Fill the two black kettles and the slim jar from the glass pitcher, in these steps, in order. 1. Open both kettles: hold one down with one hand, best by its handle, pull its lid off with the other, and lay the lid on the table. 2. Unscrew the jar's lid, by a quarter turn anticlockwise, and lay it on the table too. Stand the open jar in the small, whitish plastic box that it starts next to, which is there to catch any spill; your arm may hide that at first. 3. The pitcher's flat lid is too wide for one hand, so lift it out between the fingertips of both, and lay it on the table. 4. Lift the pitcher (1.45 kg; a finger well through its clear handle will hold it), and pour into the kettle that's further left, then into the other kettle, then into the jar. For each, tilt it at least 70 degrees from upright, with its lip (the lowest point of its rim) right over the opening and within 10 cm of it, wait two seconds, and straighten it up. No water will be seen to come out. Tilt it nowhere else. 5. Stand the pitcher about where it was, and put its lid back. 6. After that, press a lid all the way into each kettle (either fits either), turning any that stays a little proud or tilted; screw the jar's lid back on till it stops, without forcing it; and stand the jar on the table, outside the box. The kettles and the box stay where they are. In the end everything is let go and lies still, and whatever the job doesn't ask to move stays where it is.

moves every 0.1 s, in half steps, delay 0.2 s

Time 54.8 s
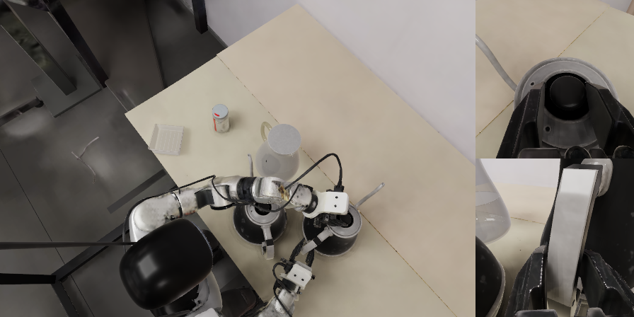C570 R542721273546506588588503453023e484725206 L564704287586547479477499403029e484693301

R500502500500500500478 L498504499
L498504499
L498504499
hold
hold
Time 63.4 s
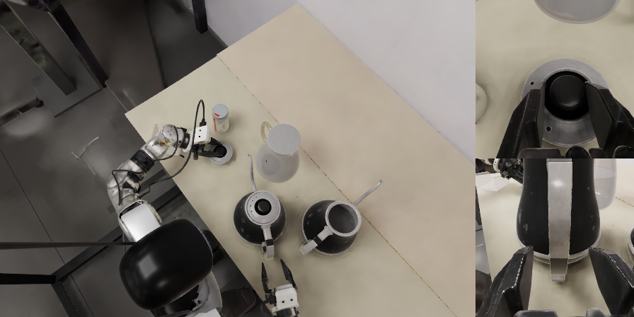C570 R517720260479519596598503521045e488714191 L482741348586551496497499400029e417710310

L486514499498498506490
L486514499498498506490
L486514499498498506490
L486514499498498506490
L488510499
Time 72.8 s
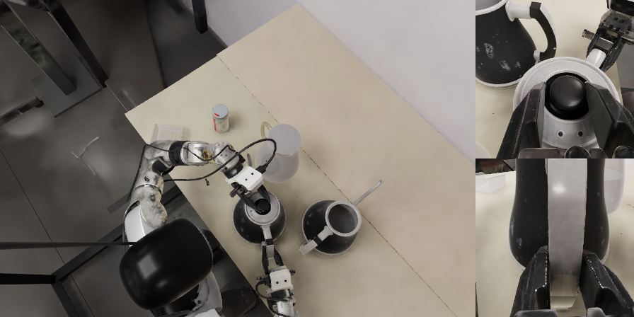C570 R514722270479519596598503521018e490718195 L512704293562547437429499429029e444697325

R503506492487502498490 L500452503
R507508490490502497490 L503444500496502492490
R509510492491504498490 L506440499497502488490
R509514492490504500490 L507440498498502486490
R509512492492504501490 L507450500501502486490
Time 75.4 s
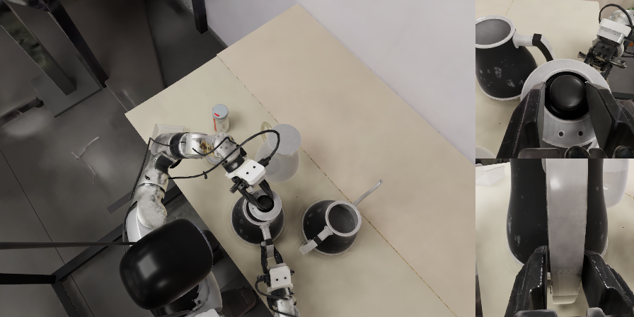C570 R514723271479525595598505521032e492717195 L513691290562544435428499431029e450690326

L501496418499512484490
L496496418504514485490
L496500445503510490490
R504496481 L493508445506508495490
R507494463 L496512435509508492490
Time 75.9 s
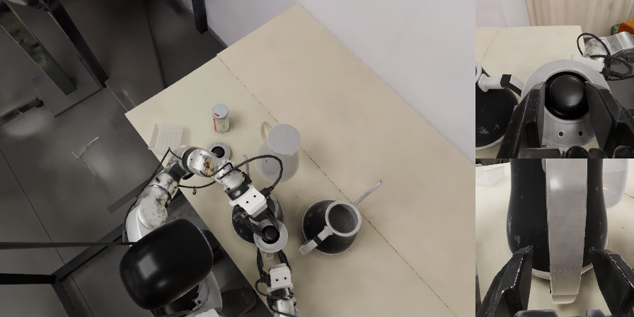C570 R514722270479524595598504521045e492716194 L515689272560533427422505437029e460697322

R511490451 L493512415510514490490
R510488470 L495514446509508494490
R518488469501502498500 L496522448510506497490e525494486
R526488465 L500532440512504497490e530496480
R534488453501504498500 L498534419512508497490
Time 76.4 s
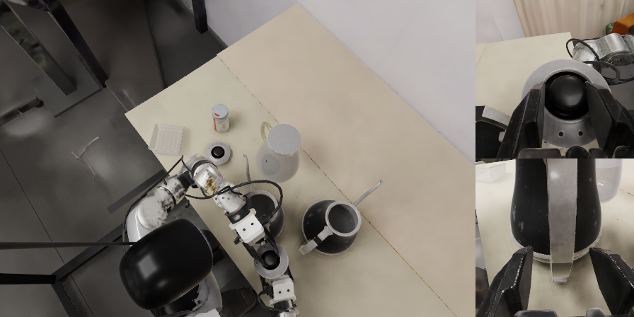C570 R516722263479525595598504520045e490714191 L515689259559531425419513442029e468699316

R551486455501506498500 L503550425513504500490
R563486455502508497500 L511562438512498504490
R572486456502510497500 L515572446512494507490
R572482456504510495506 L520582460512490511490
R574484453500514497506 L524586471510486513490
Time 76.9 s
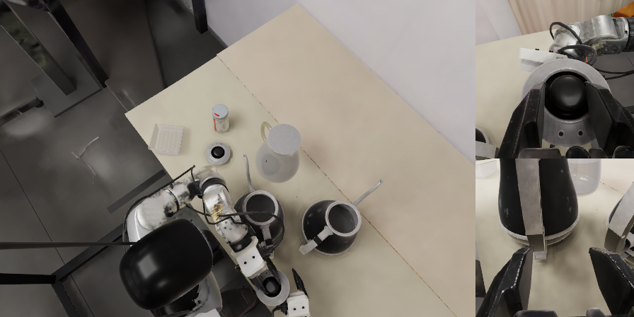C570 R525720254483526595599503517045e492712189 L516697244557535426418517445029e474701309

R574486453500514497500 L525584476509484512490
R549490467501510498500 L516554482506490505490
R546488464500512500505e517476490 L517554490504490505490
R551486458497516498505e518468486 L522564491500486510490
R562482449496522499500 L526578489499484514490
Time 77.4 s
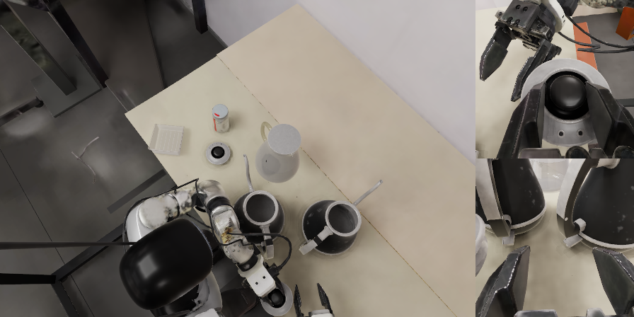C570 R539718246491526596600501509052e498709190 L520713239560545434422512438029e475708302

R545486466500516500500 L514552488501490508490
R532480467502518501500 L515550494500490507490
R522478467503520502500 L516556495498488509490
R523474465502524504500 L521562495497484510490
R520474473502520501500e491478481 L515548494500488507490
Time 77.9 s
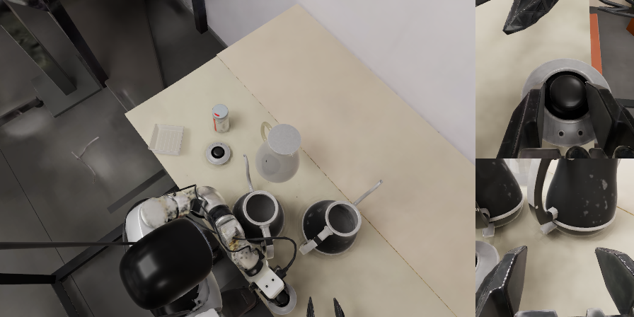C570 R547717237502529596600502497055e500705188 L525727239563551441430504429029e472713299

R514478485501512498500e497480488 L509538492499494504490
R508484496 L504532491499498502490
R506486502 L502528491499500502490
R506488499 L500520487498500499490
R506490499 L496512485
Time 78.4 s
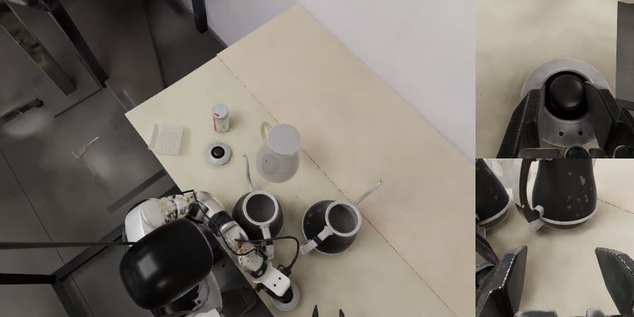C570 R549715233511530595599505487055e498702185 L529738241565555447437499422029e470716297

R506490499 L494510485
R504492498 L494510485
R504494498 L492510487498506499490
R503496500 L492512487
L492508487
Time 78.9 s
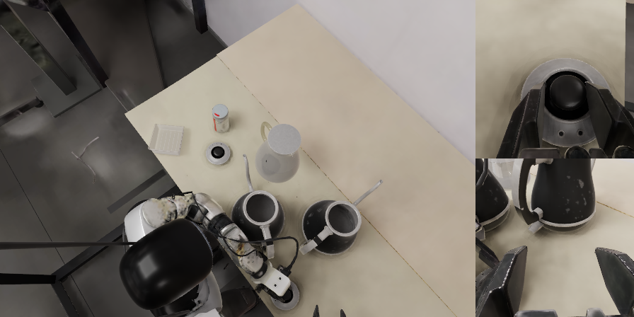C570 R550714233512529595599503487055e498702185 L529742241566555448439498421029e469717296

Re501490496 L492504487
Re501490496 L490504487
L488504489
L488504489
L490504490
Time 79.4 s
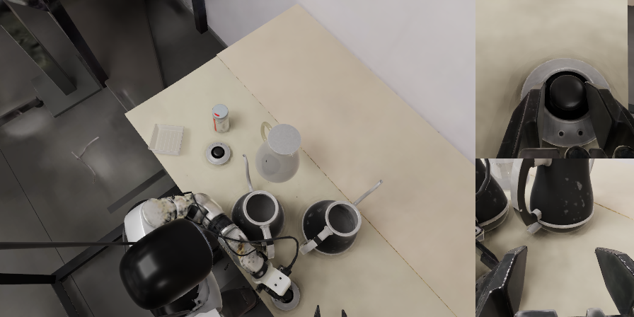C570 R550713233512529595599503486055e498701185 L530743240566553447439498421029e469718296

L490504493
L494504495
L495502496
hold
hold
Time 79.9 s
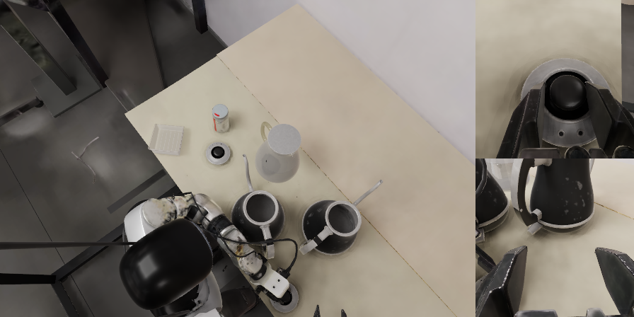C570 R550713233512529595599503486055e498701185 L529743239565553446437499422029e468718295

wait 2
L499502502502500501514
L499502502502500501510
L500502503500500500507
L504502505
L504502505
L504502505
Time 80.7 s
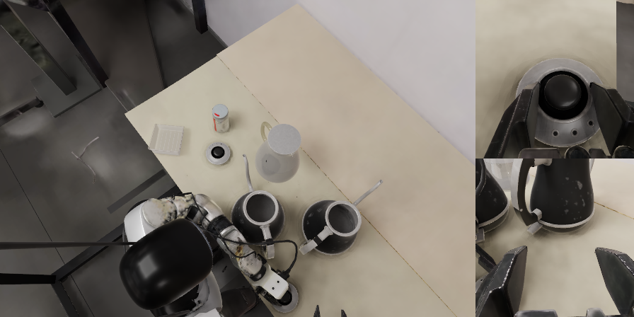C570 R550713233512529595599503486055e498701184 L528743238564554445436498423039e469718295

L502502504
L502502504
L500480503
L499458502
L487424498500504500500
L480390487495510496500
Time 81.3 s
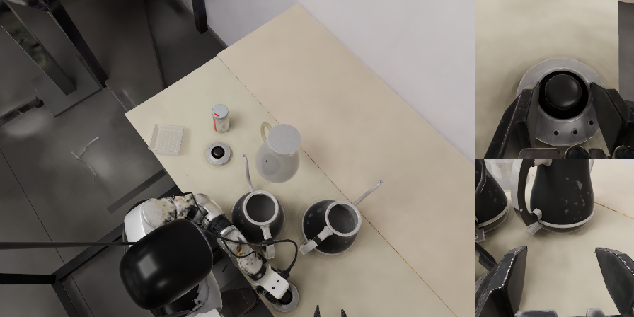C570 R550713233512529595599503486055e498701184 L528743239564555447436499423038e469717296

L471370489493516490500
L467366498490518483500
L463364513489522477500
L465362521487524473500
L467382548491514476500
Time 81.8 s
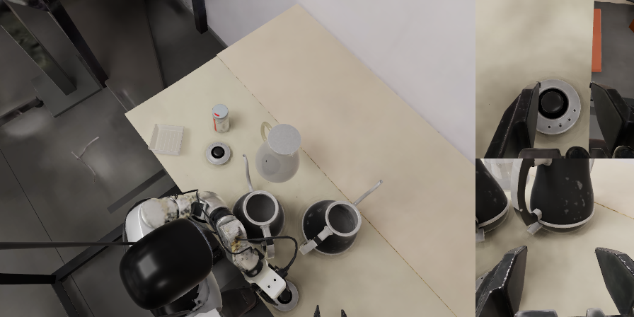C570 R550713233512529595599503486055e498701184 L523722240562553442431502428038e473712298

L468404566490504480500
L474434575492496487506e467466575
L480452575493492490506e455466578
L483462570493490492500
L488466536490496493500
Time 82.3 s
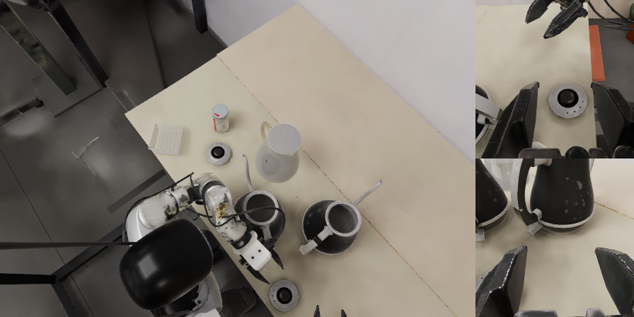C570 R550713233512529595599503486055e498701184 L518704255566544440429510430042e472706308

L489466542490494493505
L488466556492492494505e446482540
L485464574493488492500e432476544
L491464546493492492500
L491462543492492491505
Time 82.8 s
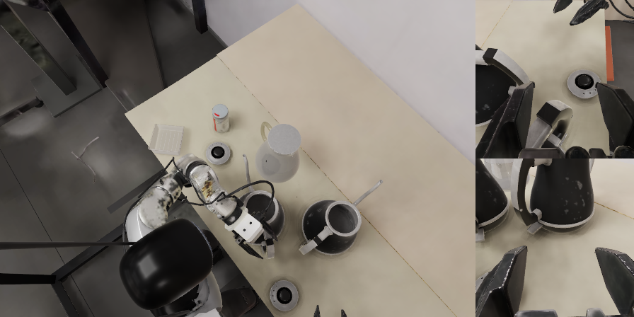C570 R550713233512529595599503486055e498701184 L514701269571543445435510425048e460702319

L488460556492490491505
L482460574492486491500
L489464552496490489500e450486513
L490462554496488489506e450482510
L485458561496486489506
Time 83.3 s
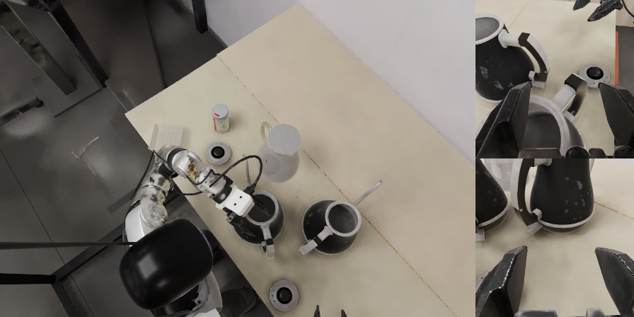C570 R550713233512529595599503486055e498701184 L510697282575541449441507419053e448699324

L481456576494484491500
L490458557496488489500
L487462558496486489507
L480466565496484489507
L472466581496478492500
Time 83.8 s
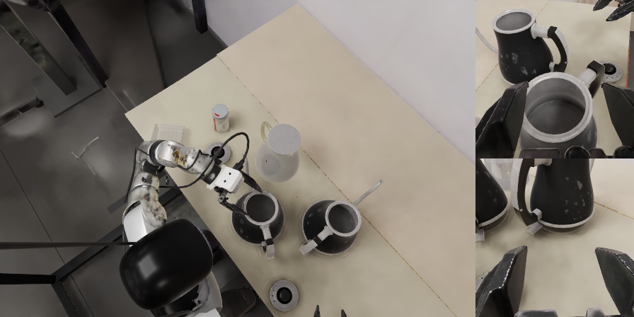C570 R550713233512529595599503486055e498701184 L505693294580539454448506415060e437696325

L482464561498484489500
L478468561498484489508
L473476567497482490508
L467476582497476490500
L478474561500482490500
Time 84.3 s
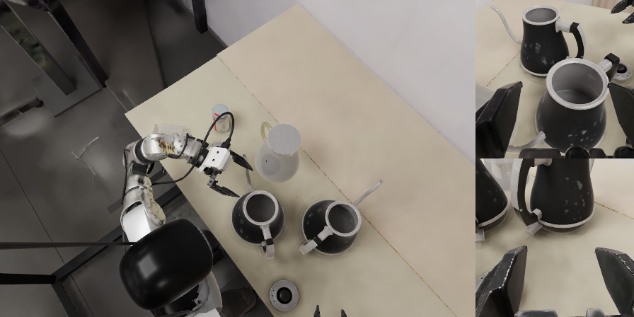C570 R550713233512529595599503486055e498701184 L499691307585537462459502409070e428697323

L476482559502482491500
L471494566500480493500
L463502580500474493500
L476494559502482491500
L477500558504482491500
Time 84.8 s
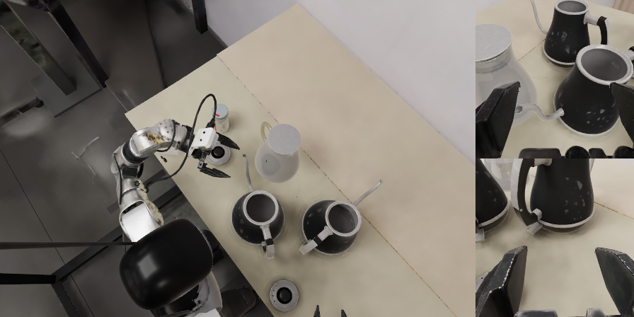C570 R550713233512529595599503486055e498701184 L492692321589536474473498404072e421698319

L475512561505480494500
L468522573504476495500
L477508555506482495500
L480512555506484495500
L477522558505482496500
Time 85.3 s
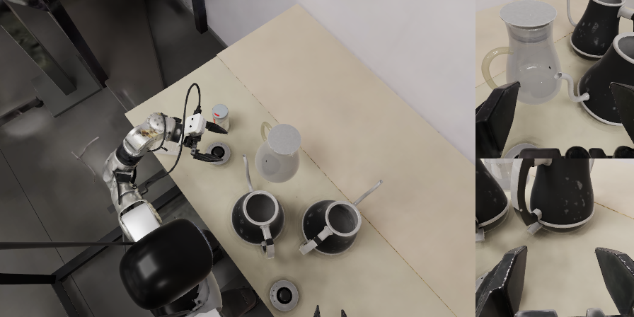C570 R550713233512529595599503486055e498701184 L486697334593535487488496401072e416701315

L472534569504478498500
L482524549504484498500
L483528547507484498500
L482536551506484499500
L476546562506480499500
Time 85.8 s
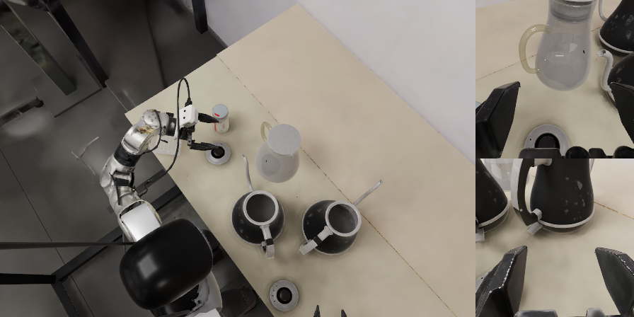C570 R550713233512529595599503486055e498701184 L481704345594534500502495400072e414704312

L483530547506486499500
L484530545506486499500
L483536550507484500500
L481544556507482500500
L485532544506486502500
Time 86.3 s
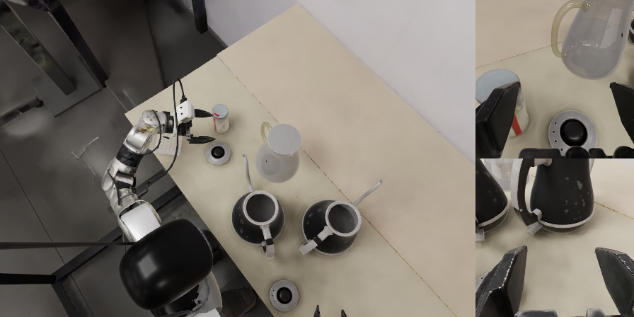C570 R550713233512529595599503486055e498701184 L477714356593535512515495401072e415707311

L489524539507490500500
L491520533507492500500
L492520531507492500500
L494516525507492500500
L495510521506494499500
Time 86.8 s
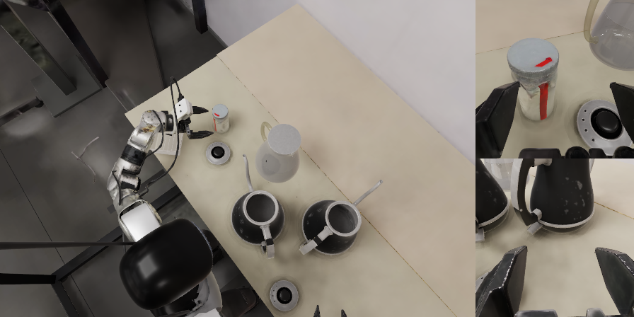C570 R550713233512529595599503486055e498701184 L474723364591536522525495403072e417709311

L496504519506496499500
L497502518506496499500
L496502515506498499500
L498500513507498500500
L498500513507498500500
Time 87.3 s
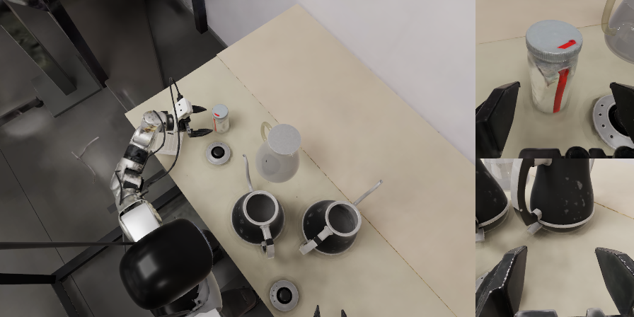C570 R550713233512529595599503486055e498701184 L472727368589537526530495405072e419710311

L500496510508498499500
L501492508507500498500
L502488504507502498500
L502488504506502499500
L502486504508502499500
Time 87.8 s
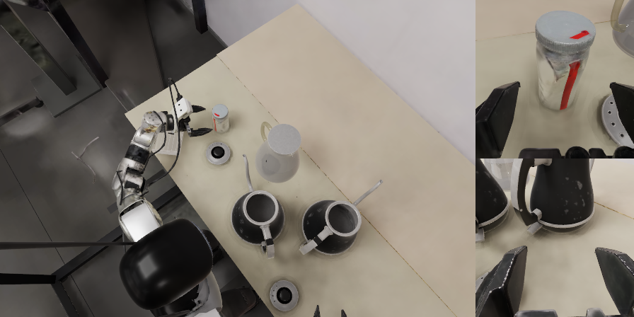C570 R550713233512529595599503486055e498701184 L472730370588537529533495406072e420710311

L503486502506502499500
L502488501506502499500
L502492501
L502494501
L499496502
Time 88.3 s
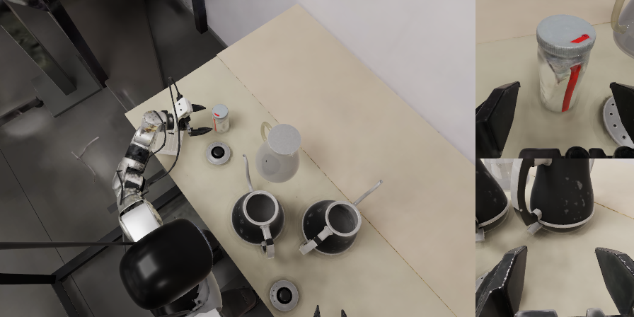C570 R550713233512529595599503486055e498701184 L472729370588537529532497405072e420710312

hold
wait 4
L517512507
L530522513
L534530511
L528536506
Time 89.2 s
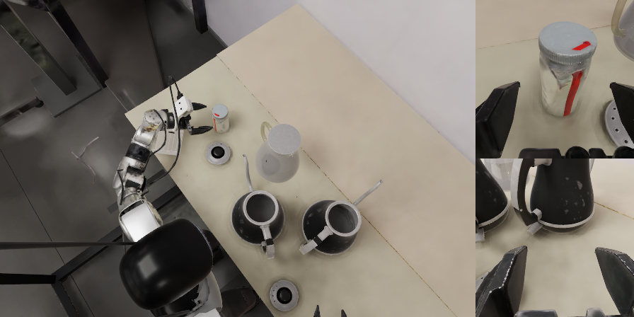C570 R550713233512529595599503486055e498701184 L473728371589535529532498405072e421710312

L526528505
L525524503
L522522501
L517518500
L517514500
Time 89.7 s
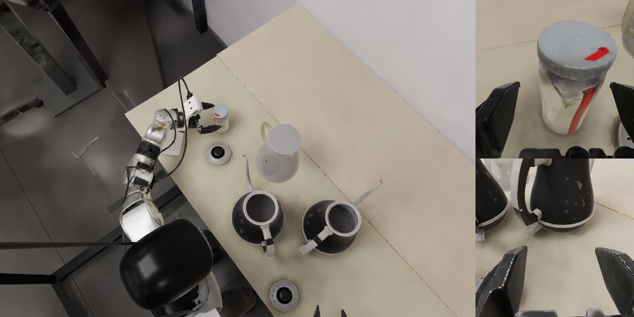C570 R550713233512529595599503486055e498701184 L479732374589536529532498405072e427711315

L518514499
L520514500
L518512499
L514510498
L509508494
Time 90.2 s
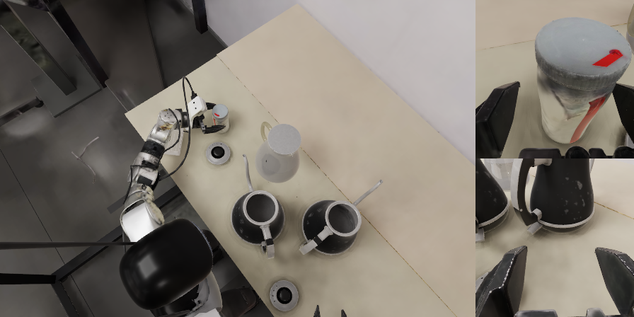C570 R550713233512529595599503486055e498701184 L482734375589536529532498405072e430711316

L509506494500502500460
L509506494500502500460
L509506494500502500460
L505506496499502502460
L502506497497500500460
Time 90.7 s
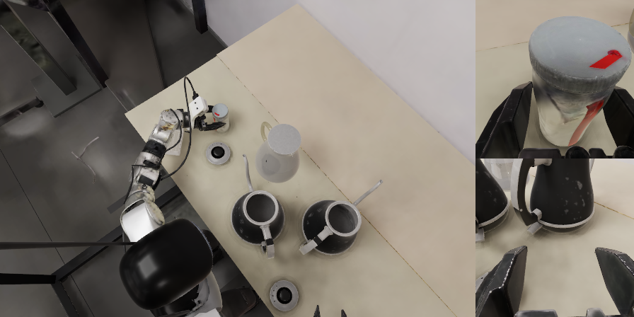C570 R550713233512529595599503486055e498701184 L483734375589536529532499405050e431711316

L501506496497500500460
L500504497
L500504497
L498504499
L498504499
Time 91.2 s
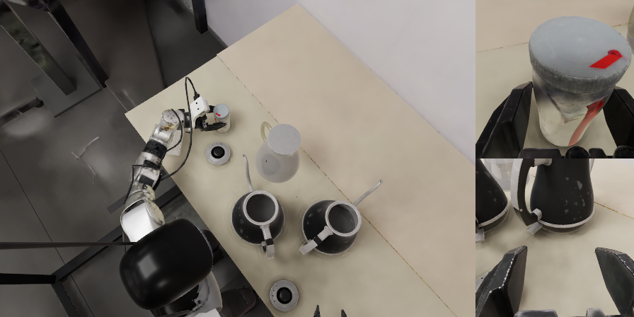C570 R550713233512529595599503486055e498701184 L483734375589536529531499405050e431711316

L498504499
L498504499
L498504499
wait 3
R489490524497498500500 L498490499
R479480552 L498478499
R471470573497496500500 L498468499
R477474558 L500466503
R476476557497498500506 L501456486508506493490
R472474561499498502506 L503444470511514488490
